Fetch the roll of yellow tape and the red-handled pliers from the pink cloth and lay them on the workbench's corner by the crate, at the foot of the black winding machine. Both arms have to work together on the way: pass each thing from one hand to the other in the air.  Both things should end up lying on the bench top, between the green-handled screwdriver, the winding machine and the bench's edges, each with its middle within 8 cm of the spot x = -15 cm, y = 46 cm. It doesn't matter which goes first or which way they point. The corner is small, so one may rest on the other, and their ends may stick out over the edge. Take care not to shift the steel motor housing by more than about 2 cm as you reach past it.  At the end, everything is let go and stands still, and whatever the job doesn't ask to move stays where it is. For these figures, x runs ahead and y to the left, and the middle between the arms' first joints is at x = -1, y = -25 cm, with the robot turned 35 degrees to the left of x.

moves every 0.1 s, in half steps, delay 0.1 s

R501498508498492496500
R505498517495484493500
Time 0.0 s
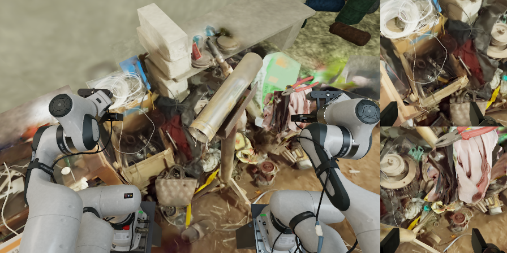C560 R620700374502587549600499497089e604654223 L410704376502589546600499497089e427652227

R507494532490472487500
R513490545488462483500
R516486558485456480500
R519486564482452477500
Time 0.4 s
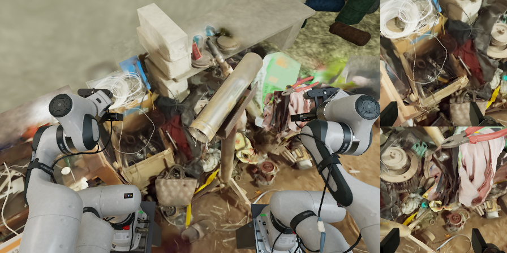C560 R620700377501588547599494510089e607650227 L410704376502589546600499497089e427652227

R522488567481452476500
R524488566481450476500
R525488563478450475495
R524486561478450475495
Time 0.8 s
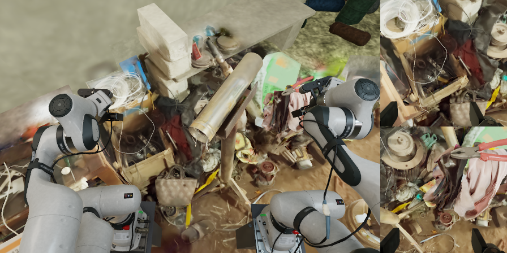C560 R622699386500591542593484533088e613641238 L410704376502589546600499497089e427652227

R523486560478450475495
R523484560478450475500
R524486561480450474500
R526486561480450474500
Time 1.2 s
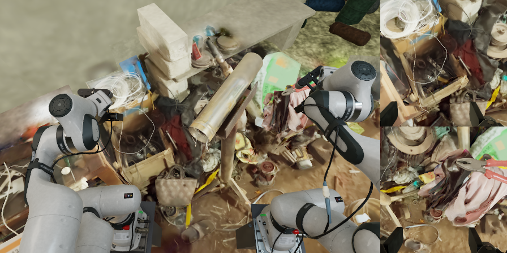C560 R624698393502594535580478556083e616634250 L410704376502589546600499497089e427652227

R526488561480450474500
R526488561480450474500
R526488561481450476500
R524488561481450476500
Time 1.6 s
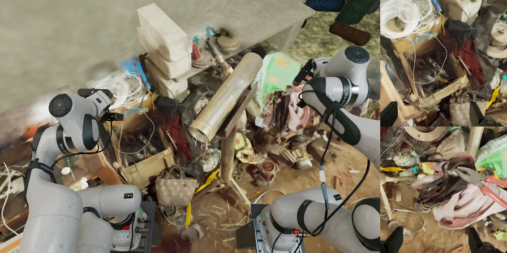C560 R626698401506596528560474576083e617630262 L410704376502589546600499497089e427652227

R526488561480450474500
R526488561480450474500
R524490561480452474495
R524490561480452474495
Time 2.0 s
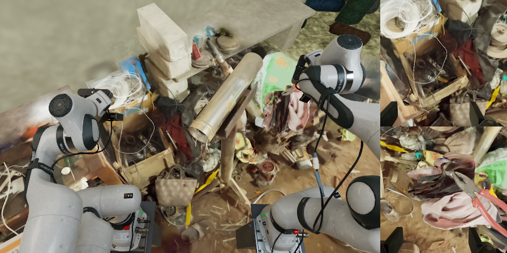C560 R628697409510597523536475590082e616627274 L410704376502589546600499497089e427652227

R526490561480452474495
R526490561480450474500
R526492561480450474500
R526492561480450474500
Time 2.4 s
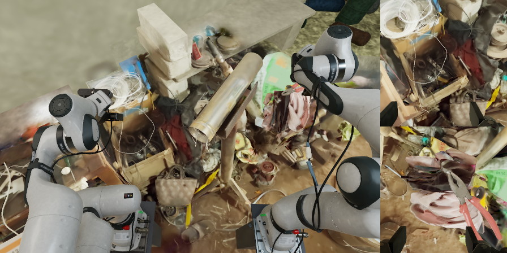C560 R631697417517597519510479597076e614626285 L410704376502589546600499497089e427652227

R526492561480452474500
R524492557483454475500
R519490544485466480500
R518490538488470481500
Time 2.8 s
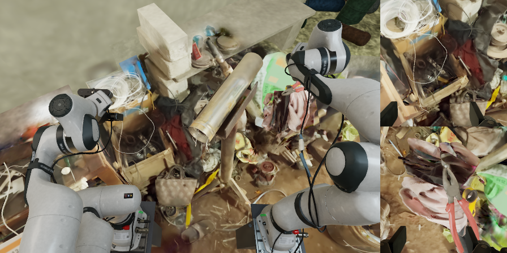C560 R633698425523596516485487598076e610626294 L410704376502589546600499497089e427652227

R517490534488474483500
R517488530489474485500
R516490528490478487500
R515490526490480487500
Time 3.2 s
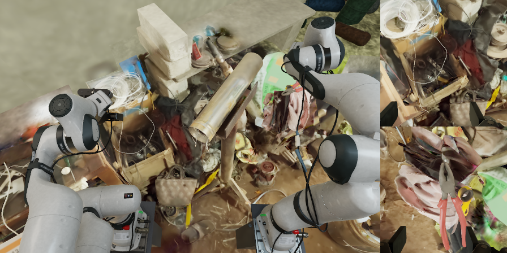C560 R634698430528595516471492596076e608626299 L410704376502589546600499497089e427652227

R515490524491480489500
R512490523491480489500
R511490521492484491500
R511488515494490492500
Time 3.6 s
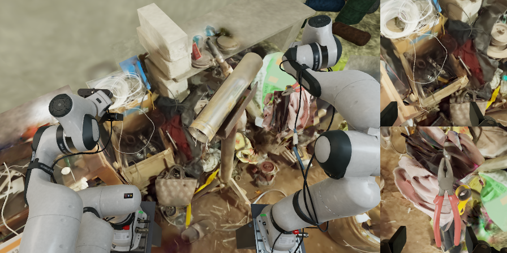C560 R635699433530594515462497593076e607627302 L410704376502589546600499497089e427652227

R509488511495494493500
R509488505498496494500
R508488503496496495500
R507488501
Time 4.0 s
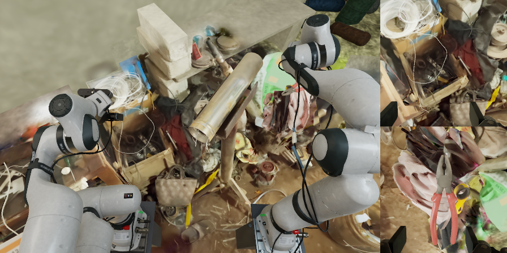C560 R635699434531594515460499591076e606627304 L410704376502589546600499497089e427652227

R507488501
R505490502
R503494503
hold
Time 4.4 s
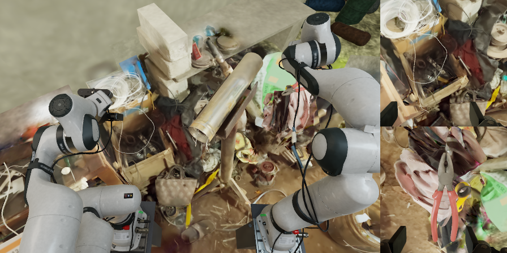C560 R636697435532593515458500591076e606627304 L410704376502589546600499497089e427652227

hold
hold
hold
hold
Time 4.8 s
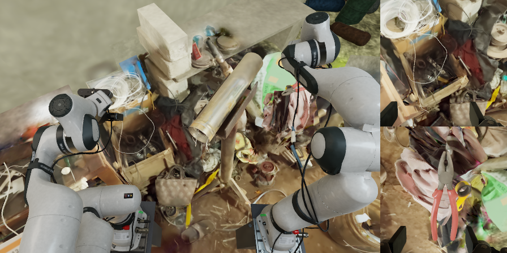C560 R636697435533593514458501591076e606628305 L410704376502589546600499497089e427652227

hold
R503520503
R508538508503502501500
R513566514
R516588522
R513578520
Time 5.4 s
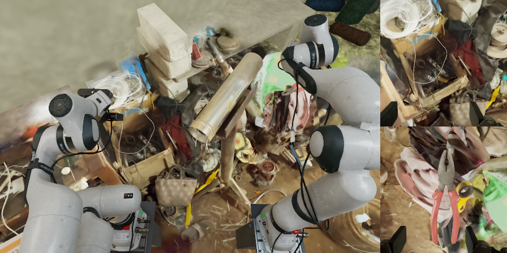C560 R638701436534593513458502591076e605628307 L410704376502589546600499497089e427652227

R515580520503504503500
R512574519504504505500
R510570518505504507500
R509564516507504506500
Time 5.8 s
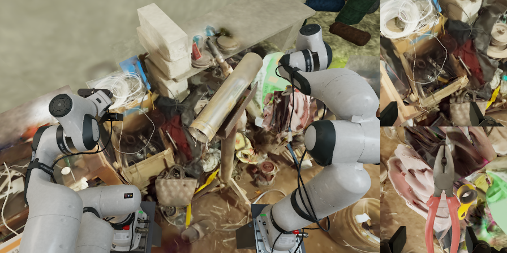C560 R640712438535593512458504591076e604629312 L410704376502589546600499497089e427652227

R508556514507504506500
R505546511507504506500
R501540508506504508500
R498530505506504508500
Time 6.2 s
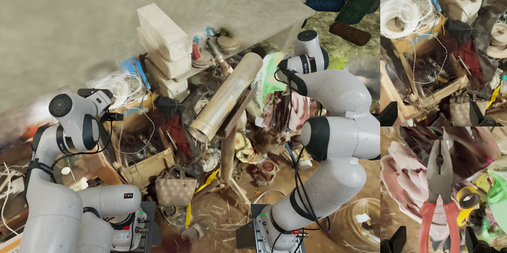C560 R643719440536593512459504591076e603631315 L410704376502589546600499497089e427652227

R498526505508504508500
R500526504508504508500
R500528504508504508500
R502530504506504508500
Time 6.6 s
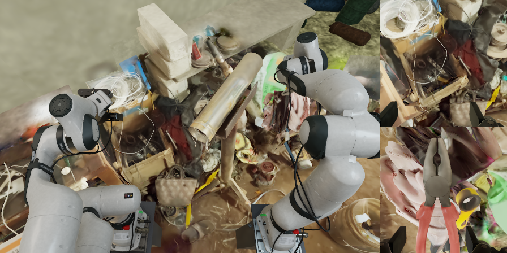C560 R643722440536593512459504591076e603631317 L410704376502589546600499497089e427652227

R500528504505504507500
R497522503505502507500
R495518504507502506500
R494514502508502508500
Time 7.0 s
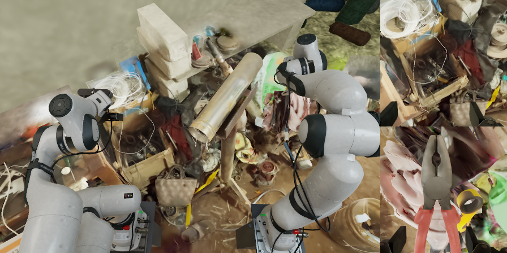C560 R644724441536593512459504591076e603632318 L410704376502589546600499497089e427652227

R496512502508502508500
R496512500506502508500
R496512500505502507500
R495508498505502507460
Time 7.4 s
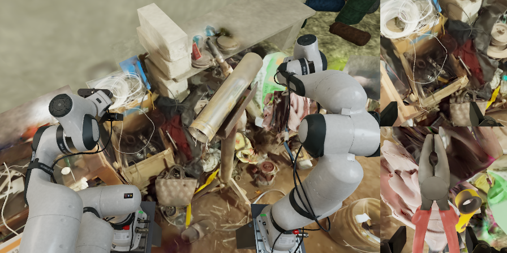C560 R644724441535593513460503591076e603632318 L410704376502589546600499497089e427652227

R495506498504502505460
R492502497502500504460
R492498497501500502460
R493500494500500500460
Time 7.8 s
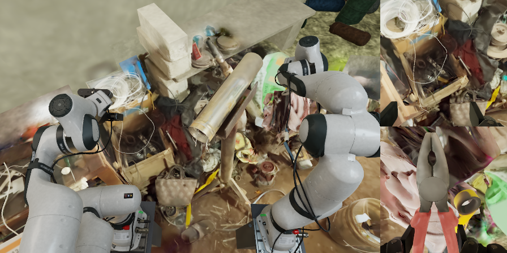C560 R644725441533593514460500592057e603632318 L410704376502589546600499497089e427652227

R494500496500500500460
R494500496500500500460
R494500496
R494500496
R497500497
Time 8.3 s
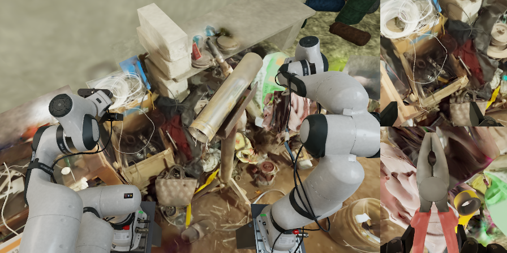C560 R644725441533593515460500592057e604631317 L410704376502589546600499497089e427652227

hold
hold
hold
hold
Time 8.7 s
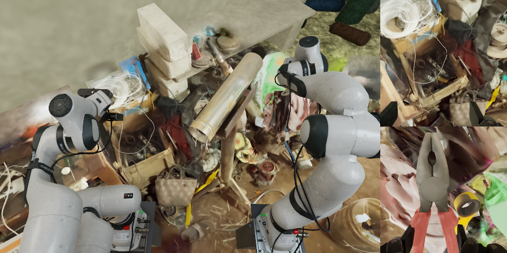C560 R643726441533593515460500592057e604631317 L410704376502589546600499497089e427652227

hold
hold
R502472499
R502446499
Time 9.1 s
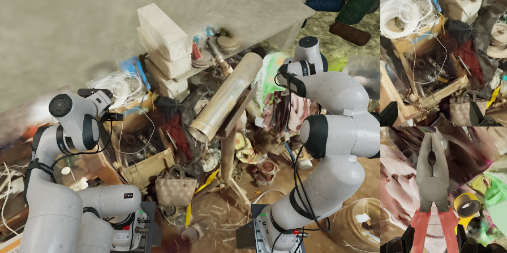C560 R643726441533593515460500592057e604631316 L410704376502589546600499497089e427652227

R501416497500504500490
R502392499500506500490
R504380500500508500490
R498378496500516500490
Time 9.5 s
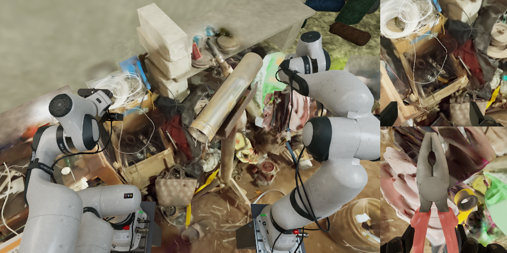C560 R642718440532594513461500592057e604630314 L410704376502589546600499497089e427652227

R492382492501526502490
R488392492501530502490
R480398489502538504490
R474402485502544506490
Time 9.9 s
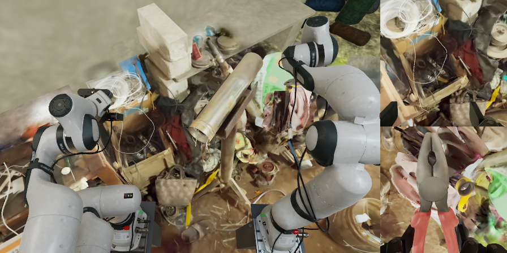C560 R640703436532594510473499596057e605629311 L410704376502589546600499497089e427652227

R468402481503550507490
R464402481504552509490
R463402479502552510490
R461402480502554510490
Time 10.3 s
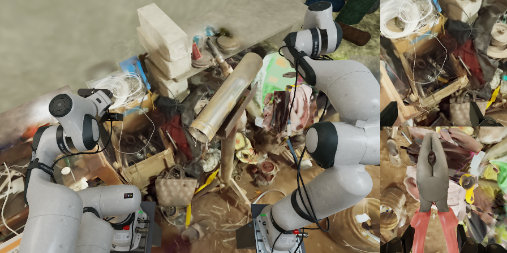C560 R635691431531595503497498600057e604629310 L410704376502589546600499497089e427652227

R462402482502554510490
R461404484504554509490
R459410489503554507490
R455416491502554506490
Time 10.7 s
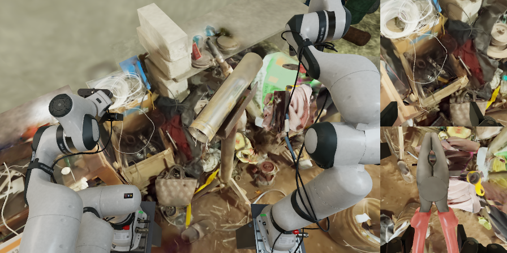C560 R629678425525597496525497597057e604629310 L410704376502589546600499497089e427652227

R449422493502554506490
R446426495502554506490
R443432494502554504490
R441434495502554504490
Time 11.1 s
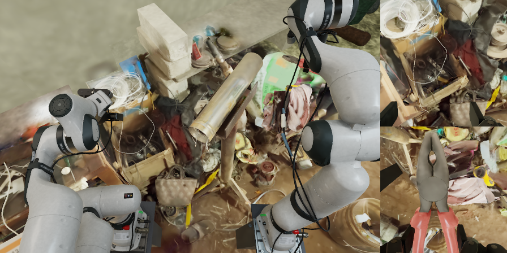C560 R622668419520598490551498586057e602630313 L410704376502589546600499497089e427652227

R439440494502552504490
R435444495501552502490
R432450494501552502490
R430454493503554501490
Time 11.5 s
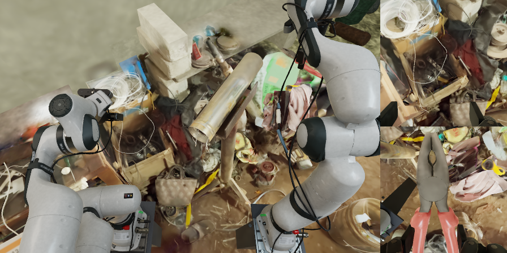C560 R613660415514598485573500568057e601631316 L410704376502589546600499497089e427652227

R425458493502554499490
R424462491502554499490
R420468491502552499490
R417474490501552497490
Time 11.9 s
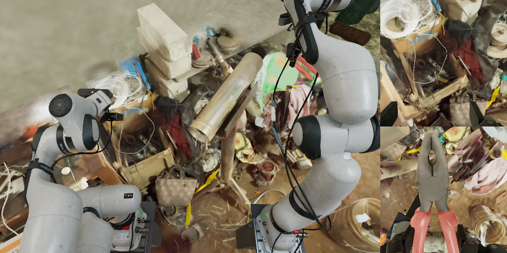C560 R603655411509598482589500545057e599632319 L410704376502589546600499497089e427652227

R415480489499552498490 L522484501500508500500
R412484488499554498490 L543470503500514500500
R420486491499548498490 L567452504500524500500
R427488492499542498490 L584438503500530500500
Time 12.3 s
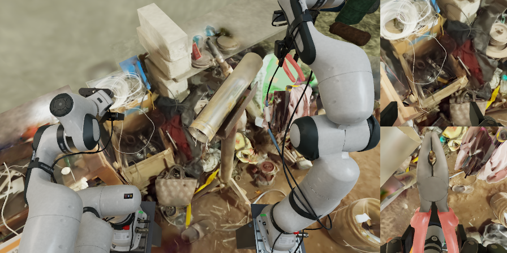C560 R591653407504598479598500518057e597633319 L412703377503589546600500494089e425652227

R434490493499538498490 L590432501499532498500
R438490492499536498490 L590432501499532498500
R440490491500534500490 L590434501497532499500
R439490489500534500490 L588434504497532499500
